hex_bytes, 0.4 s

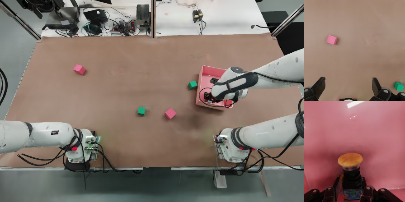R 445 910 328, -5 98 -17, 95 0 -30, 38. L -458 382 547, -3 100 4, 100 3 2, 85. Camera 935, -1 94 35, 100 1 0

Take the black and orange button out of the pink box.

90DA6941F7957F85AFFEC800800800800800800024
